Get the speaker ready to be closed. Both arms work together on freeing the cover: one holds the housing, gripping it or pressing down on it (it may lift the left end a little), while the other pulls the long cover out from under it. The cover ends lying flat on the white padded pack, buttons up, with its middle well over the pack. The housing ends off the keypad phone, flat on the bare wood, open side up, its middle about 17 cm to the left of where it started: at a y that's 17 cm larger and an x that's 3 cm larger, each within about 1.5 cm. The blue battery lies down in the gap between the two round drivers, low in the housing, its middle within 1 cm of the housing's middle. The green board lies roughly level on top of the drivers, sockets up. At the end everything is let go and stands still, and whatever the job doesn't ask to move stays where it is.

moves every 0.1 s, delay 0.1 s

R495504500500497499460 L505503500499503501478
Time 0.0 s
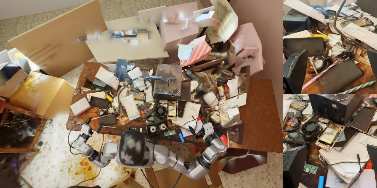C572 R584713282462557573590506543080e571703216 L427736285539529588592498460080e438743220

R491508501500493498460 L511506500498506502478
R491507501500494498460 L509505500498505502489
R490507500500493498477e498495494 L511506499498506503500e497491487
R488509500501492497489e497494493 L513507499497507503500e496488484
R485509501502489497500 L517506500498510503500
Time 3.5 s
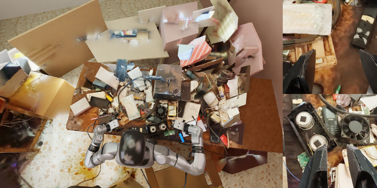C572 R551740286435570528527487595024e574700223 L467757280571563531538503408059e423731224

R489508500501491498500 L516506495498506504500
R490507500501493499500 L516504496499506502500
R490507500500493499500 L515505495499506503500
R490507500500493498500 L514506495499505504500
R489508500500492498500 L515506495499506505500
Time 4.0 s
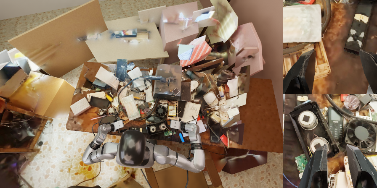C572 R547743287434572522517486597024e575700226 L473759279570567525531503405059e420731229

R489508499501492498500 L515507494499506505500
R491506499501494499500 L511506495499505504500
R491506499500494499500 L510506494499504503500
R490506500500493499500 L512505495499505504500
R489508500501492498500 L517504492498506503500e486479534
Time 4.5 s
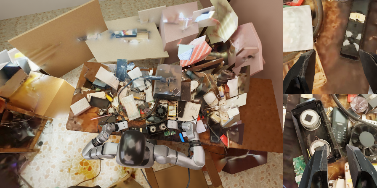C572 R542747287435574516506484599024e575699231 L478762278566573519523505403059e418729238

R490509499500493498500 L517504490497506502500
R489509499500493498500e500497512 L517506487496506502500
R488509498500492499500 L517507489497506503500
R488511497499492499500 L516508489497506504500
R490508497499494500500 L511507489496504502500
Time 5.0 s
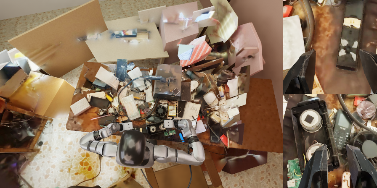C572 R538750288436576510496483598024e576699235 L484764276564576514515506401059e416725251

R491509497499495499500 L510506490497504502500
R491510497499495499500 L510504494498504503500
R490509498499494499500 L511503496499505503500
R492509497499494499500 L507504495499504503500
R492508497499495499500 L506504496499503503500
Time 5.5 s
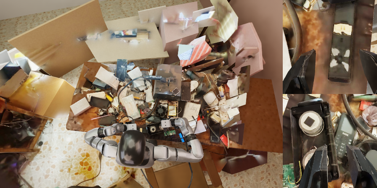C572 R534754288436577505487483598024e576704239 L489766272561579506507502400059e421729259

R493507498499496500500 L507503498500503503500
R493506499499496500500 L506502499500503502500
R493505499500496500500 L504503499500502502500e505497513
R495505500500497499500 L504502500500502502500e504495513
R496503499 L505501498
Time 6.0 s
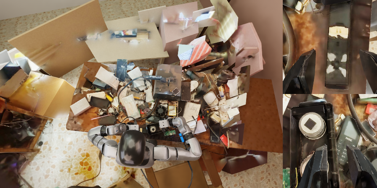C572 R531757288436577501482484597024e575708240 L491767272559581504503503400059e425731263

R495502500500497500500 L504501498
R495502499500497500500 L504501500500502501500
R494503500500497501500 L505500501
R496503500 L505500501
R495503501500497500500 L504500500501502501500e503494511
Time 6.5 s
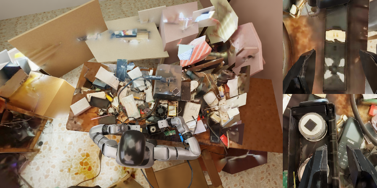C572 R529759288436577499480484597024e575710241 L493768270558581502501501400059e427731266

R495503500500497500500 L504500501e503492513
R496502500 L503500499
R497502500500498500500 L504501498499501501500
R496502501 L505499501
R495502501501497500500 L504500502500502501500e505496510
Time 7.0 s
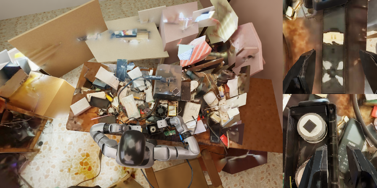C572 R528760288436577497477484596024e574712242 L495769269557582500499501400059e428729269

R495502500 L503500502e503494510
R496501500 L504499501
R497500500 L502499500
R497498500 L502498502
R497498501 L502497503
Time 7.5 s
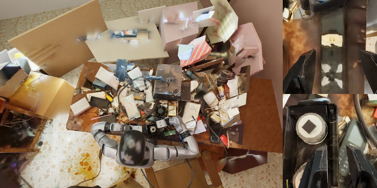C572 R527762287437577496476485596024e574713243 L495769269556583499498500400059e429729271

R497497501 L502498503
R498498501 L501498502
L501499502
hold
hold
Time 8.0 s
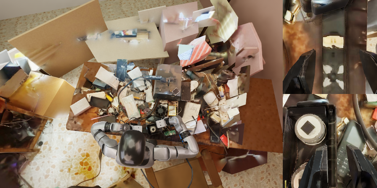C572 R527761288437577497475484596024e574713243 L495769270556583500498501400059e429729271

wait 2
R500501500 L500501501
R500503501 L500502501
R501505502 L500503501
R502506502501500499500 L500503501
R503506502 L499503501
R502506501 L499503501
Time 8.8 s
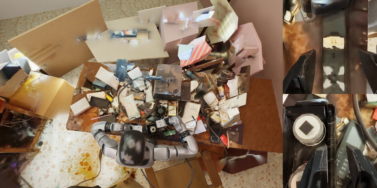C572 R526762288436577497475484595024e573715244 L496770270557582500498501400059e429728271

R502507502 L500504501e500496503
R502506502 L500504500e500496504
R502506502 L499504500
R502506501 L500504497
R502506501 L500503499
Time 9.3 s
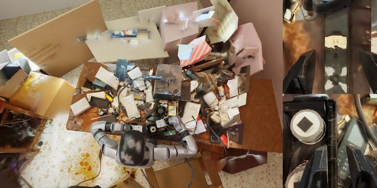C572 R527764288436577496475484595024e573716244 L496771270556583500498502400059e429727271

R502506501 L500503500
R501504501 L500503500
R501502501 L500505500
L500504500
L499504499
